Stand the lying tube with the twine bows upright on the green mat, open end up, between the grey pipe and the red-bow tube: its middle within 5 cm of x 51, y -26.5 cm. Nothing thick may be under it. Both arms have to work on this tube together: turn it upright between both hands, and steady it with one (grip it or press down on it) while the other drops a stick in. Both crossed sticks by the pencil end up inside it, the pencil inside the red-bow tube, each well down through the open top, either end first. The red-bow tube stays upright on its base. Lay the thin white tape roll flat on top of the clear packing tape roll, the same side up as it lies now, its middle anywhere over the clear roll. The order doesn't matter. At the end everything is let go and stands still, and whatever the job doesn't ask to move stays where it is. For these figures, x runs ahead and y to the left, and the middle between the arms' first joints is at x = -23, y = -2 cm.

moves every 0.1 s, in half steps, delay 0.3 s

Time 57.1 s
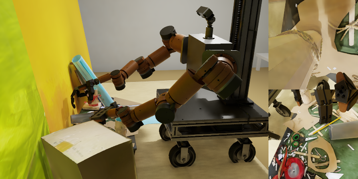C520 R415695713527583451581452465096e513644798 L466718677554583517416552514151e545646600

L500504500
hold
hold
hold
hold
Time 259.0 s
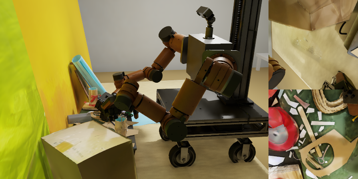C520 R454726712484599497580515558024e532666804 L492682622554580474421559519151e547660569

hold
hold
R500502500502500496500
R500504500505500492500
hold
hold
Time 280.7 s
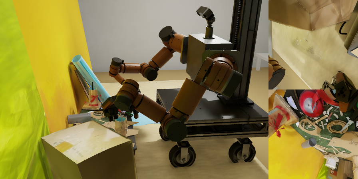C520 R489713739441569458457518589097e525662813 L492682622554580474421559519151e547660569

hold
R500502500
R500504500
R500504500
R500504500
R500506500
R500506500
R500504500
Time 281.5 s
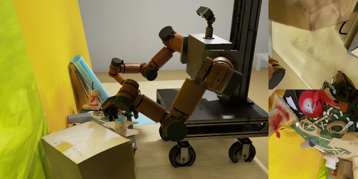C520 R489713739441569458457518589097e524662813 L492682622554580474421559519151e547660569

R500504500498500502500
R500504500
R500504500
R500504500
R500506500
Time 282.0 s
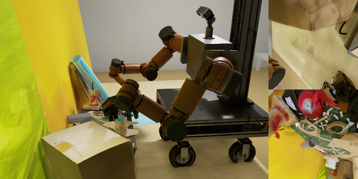C520 R489715739440568457457518588097e525662813 L492682622554580474421559519151e547660569

R500506500
R500504500
R500504500
R500506500
R500506500
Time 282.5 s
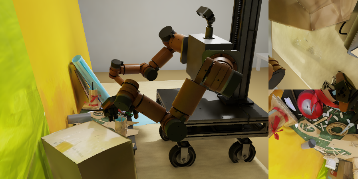C520 R488716740440568457457518588097e525662813 L492682622554580474421559519151e547660569

hold
R500502498
R500504498
R500504500
R500504500
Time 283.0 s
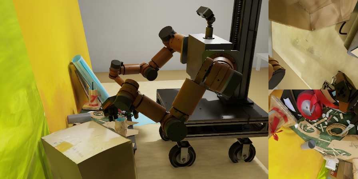C520 R488717740440568457457518588097e525662813 L492682622554580474421559519151e547660569

R500506500
R500506500
R500504500
R500504500
hold
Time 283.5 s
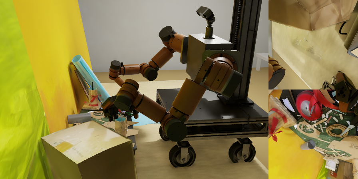C520 R488718740440568457457518588097e525662813 L492682622554580474421559519151e547660569

R500502498
R500504498
R500506500
R500506500
R500504500
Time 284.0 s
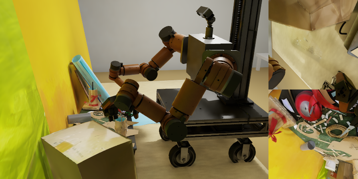C520 R488719739440568457457518588097e524662813 L492682622554580474421559519151e547660569

R500504500
R500504500
R500504500
R500506500
R500506500
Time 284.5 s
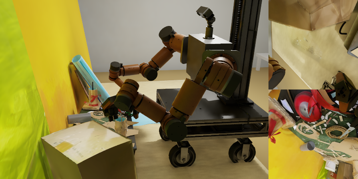C520 R488720740440568457457518588097e524661812 L492682622554580474421559519151e547660569

hold
R500502498
R500504498
hold
R500502500
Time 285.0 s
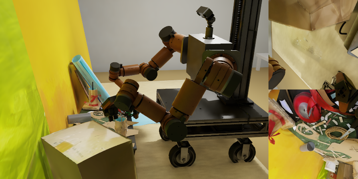C520 R488721740440568457457518588097e524661812 L492682622554580474421559519151e547660569

R500504500
R500500500
R500500500
hold
hold
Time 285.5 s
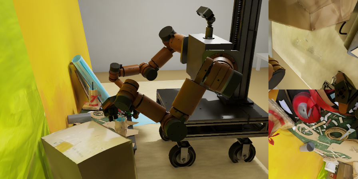C520 R488722739440568457457518588097e524661812 L492682622554580474421559519151e547660569

hold
R500498502498504498500
R502498504496508496500
R502500502498504498487
R500500500498502500487
hold
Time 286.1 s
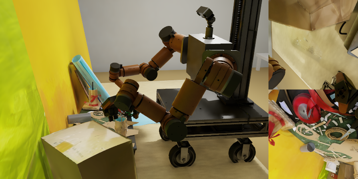C520 R488722740440568457459519589097e525662812 L492682622554580474421559519151e547660569

hold
hold
R500500500500500500486
R500500500500500500486
hold
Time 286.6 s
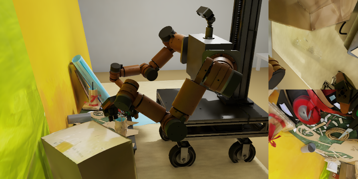C520 R489722740440568458460520589084e525662813 L492682622554580474421559519151e547660569

hold
hold
hold
hold
hold
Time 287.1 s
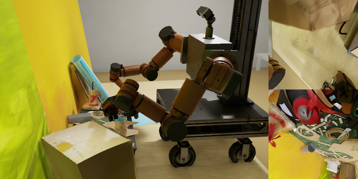C520 R489722740440568458460520589071e525662813 L492682622554580474421559519151e547660569

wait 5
R500498502498500496500
R500498502495500493500
R498498500496500498492
R500498500498500498492
hold
hold
hold
hold
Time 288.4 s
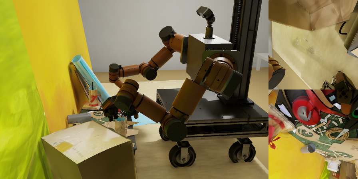C520 R489722740442568456460523589062e524661813 L492682622554580474421559519151e547660569

hold
hold
R500496500
R500494500
R500494500
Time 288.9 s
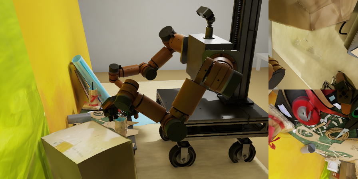C520 R489722740442568456461524589063e524661813 L492682622554580474421559519151e547660569

hold
hold
hold
hold
R500494500
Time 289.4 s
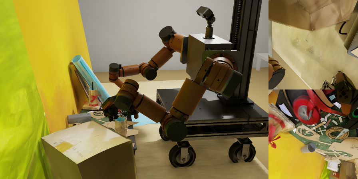C520 R489720740442568456461524589063e524661813 L492682622554580474421559519151e547660569

R500488500
R496484500500502502500
R492484497
R485490492500504500500
R477494488500508500500
R475494487500508500500
R477496488500508500500
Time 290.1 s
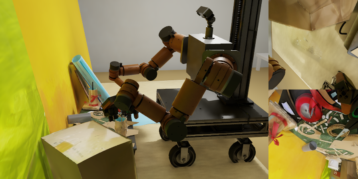C520 R487717739441568457462524589063e524662814 L492682622554580474421559519151e547660569

R475500487500508500500
R475500487500508500500
R479498490500506500500
R481500490500506500500
R479500490500506500500
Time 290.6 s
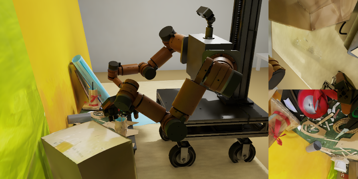C520 R481716736438568462469524592063e522660812 L492682622554580474421559519151e547660569

R481500490500506500500
R481498490500506500500
R485500492500504500500
R487500493500504500500
R487500493500504500500
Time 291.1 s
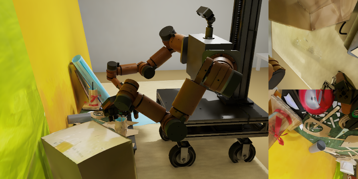C520 R475716733436568465474524594063e520658810 L492682622554580474421559519151e547660569

R489500493500504500500
R490498495
R490500495500504500500
R490500495
R492500495
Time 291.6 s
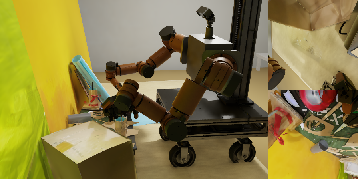C520 R472716732434568468478524595062e518656809 L492682622554580474421559519151e547660569

R492500497500502500500
R494500497
R496500498
R496500498500502500500
R496500498
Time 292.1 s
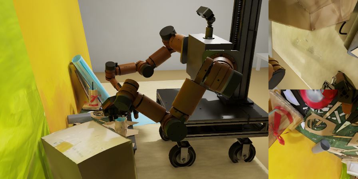C520 R469716731434568469480524595062e517655808 L492682622554580474421559519151e547660569

R496500498
R494500497
R494500497500502500500
R496500498
R496500498
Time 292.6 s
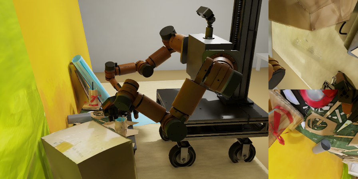C520 R468717730433568470481524595062e517655807 L492682622554580474421559519151e547660569

R496500498500502500500
hold
R498502500
R498504498
R498504498
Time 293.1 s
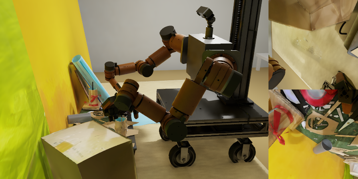C520 R467717729433568471483524596062e516654807 L492682622554580474421559519151e547660569

hold
hold
hold
hold
hold
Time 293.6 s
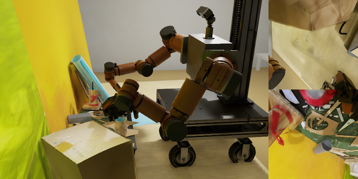C520 R467717729433568471483524596062e516654806 L492682622554580474421559519151e547660569

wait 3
R502488500500502500494
R504476500500502500494
R506474501500500500484
R506472501500500500485
R504484500
hold
hold
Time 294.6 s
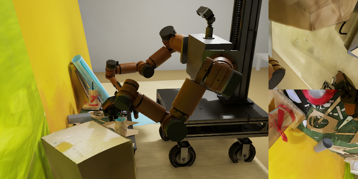C520 R468712729433569472484523596040e518656808 L492682622554580474421559519151e547660569

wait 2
R498500500e500500500
R494502495498504500500e502502502
R491504491498510502500e510508505
R487508489498514502500e515514506
R483510486496516500500e517514506
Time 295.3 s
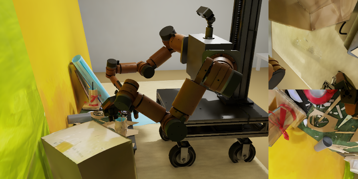C520 R467711729433568472485524596041e519657809 L492682622554580474421559519151e547660569

R482508484496520498500e521516508
R482508482494524497500e529522511
R482508482492528497500e535526514
R484506482490530497500e539526516
R488504483488530495500e541526516
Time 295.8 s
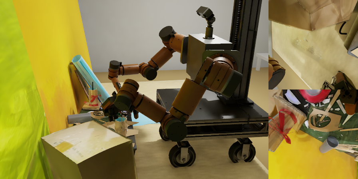C520 R463713725429568481501527596041e524661811 L492682622554580474421559519151e547660569

R492502485489532493500e543526516
R495500487487534491500e546526517
R501500490485534488500e548524519
R507498495483534486500e550522519
R512498497482534482500e554520520
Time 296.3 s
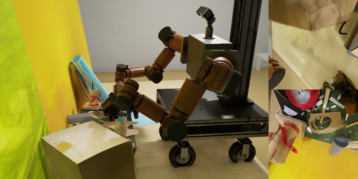C520 R458713720429570496531536588041e535668815 L492682622554580474421559519151e547660569

R518500502480536480500e554518520
R523500506480536480500e556516520
R531502509480534476500e556514520
R535504514481534474500e556510518
R538506518481532474500e554508518
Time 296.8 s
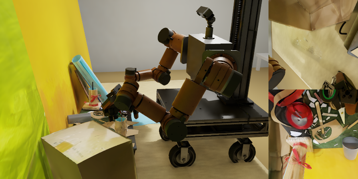C520 R461711719441581505564543564041e549673820 L492682622554580474421559519151e547660569

R542510520481530472500e552506518
R544514523483530472500e550504517
R546514523485530472500e549502515
R548516523485528472500e547500515
R546516525487524474500e545498513
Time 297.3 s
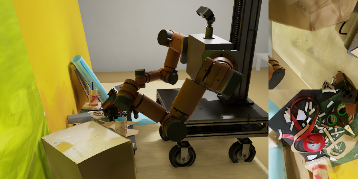C520 R470712724466594503589532532041e564676825 L492682622554580474421559519151e547660569

R544514523488522477500e539498512
R540514520490520477500e533496509
R536514518494516481500e527496507
R529510515493512485500e521496506
R521508510495508489500e515498506
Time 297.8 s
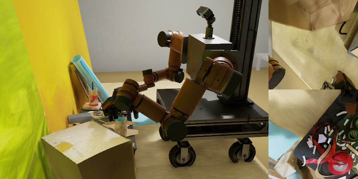C520 R482716730490599495599510506041e575676829 L492682622554580474421559519151e547660569

R512506505497506494500e508498503
R504502502e502500500
hold
hold
hold
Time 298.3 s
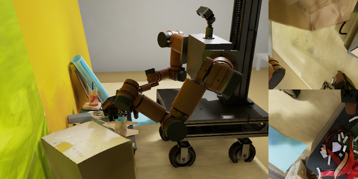C520 R488718733500600491600500496041e580675830 L492682622554580474421559519151e547660569

hold
R500508502
R500516504502500502500
R502514504
R500512500e489500507
R498512500e483500508
R498510500
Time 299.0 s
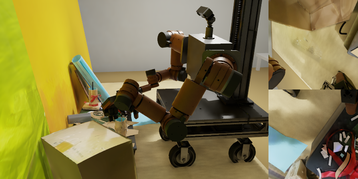C520 R488720733499600491600501496041e581675829 L492682622554580474421559519151e547660569

R496506498
R492504497
R492504497
R492502495e475500507
R492500495e471498511
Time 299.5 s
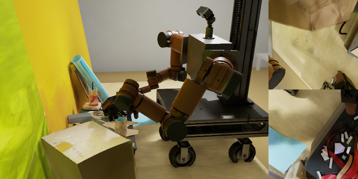C520 R488722733499600492600501496041e579675829 L492682622554580474421559519151e547660569

R492500497
R494500497
R496500498
hold
R496500500e483498506
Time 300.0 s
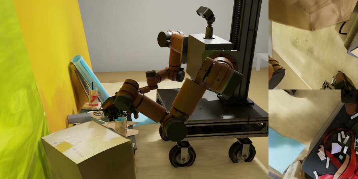C520 R486722732499600491600501496041e575675830 L492682622554580474421559519151e547660569

R496500500e481498508
R496500498
R494500497
R494500497
R496500498
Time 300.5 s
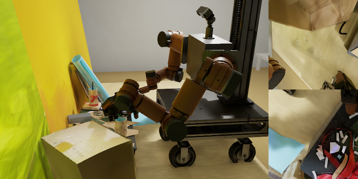C520 R485722731499600491600501496041e573675831 L492682622554580474421559519151e547660569

hold
R498500500
R496500500e483498504
R494500497e481498504
R494500497
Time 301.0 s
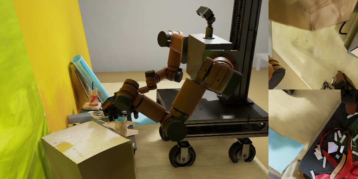C520 R484722731499600491600501496041e571675830 L492682622554580474421559519151e547660569

hold
hold
hold
hold
hold
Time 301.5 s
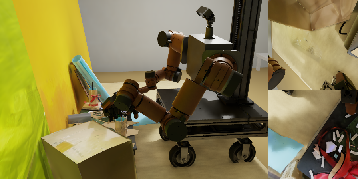C520 R483722730499600492600501496041e569675830 L492682622554580474421559519151e547660569

R498500500
R496500500
R496500500
R494500499
R494500499
hold
R496500500
R496500500e487498505
R496500502e487498505
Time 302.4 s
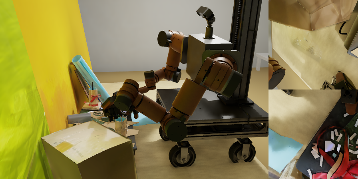C520 R482722730499600492600501496041e568675830 L492682622554580474421559519151e547660569

R494500501
R496500500
hold
hold
hold
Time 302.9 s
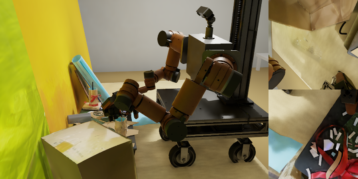C520 R481722730499600492600501496041e566674831 L492682622554580474421559519151e547660569

hold
R504486500
R510474501
R484458480506500499500
R458448459510502497500
R462464460508504497511
R475490471510504499511
R482500478510504499500
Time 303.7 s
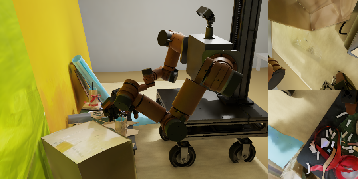C520 R479716728500600496600500496041e560673830 L492682622554580474421559519151e547660569

R482500478510504497500
R482500476510504497500
R482500478508504499500
R482502478508504499508
R482502478510502497508
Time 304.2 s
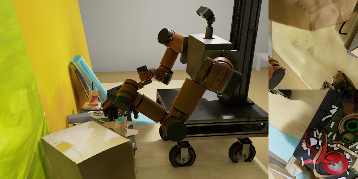C520 R472714721502600506600498491052e548672819 L492682622554580474421559519151e547660569

R484502480510502497500
R484502482508504499500
R486502482506504499500
R488502485506502499500e470482475
R490502485506502499500e470480479
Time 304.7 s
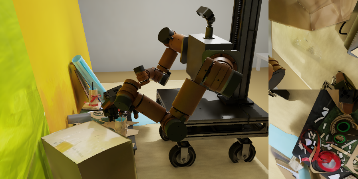C520 R468715716505599515599497488060e541669809 L492682622554580474421559519151e547660569

R489500489506502501500
R493502489
R493506493
R492508495
R495506493e485488492
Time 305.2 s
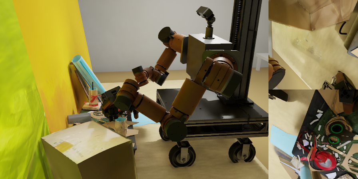C520 R465716713506598520599497485060e536666802 L492682622554580474421559519151e547660569

R495506493502500500500e483488494
R494504497
R496504496
R496504496
R496504498
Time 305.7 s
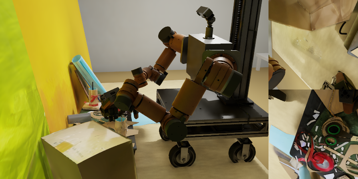C520 R463718711506598521599497485060e534664800 L492682622554580474421559519151e547660569

R496502498
R498502496e486490495
R498504496e486490495
R494502499
R496502498502500498500
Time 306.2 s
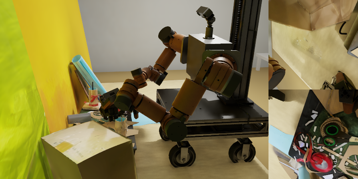C520 R462719710506598521599497485060e533664799 L492682622554580474421559519151e547660569

R498502498
R498502498
R498504498
R496502498
R496502496
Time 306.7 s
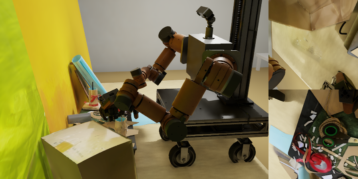C520 R462720710507597522599496485060e531662798 L492682622554580474421559519151e547660569

R498502496
hold
hold
hold
hold
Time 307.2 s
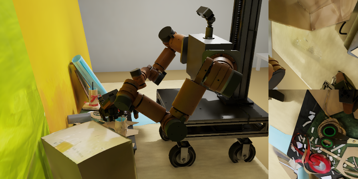C520 R461720709507597522599496485060e531662797 L492682622554580474421559519151e547660569

R500502500
R500504502
R500506502
R498504500
R498504500
R500504500
R500504500
R500504500e490492499
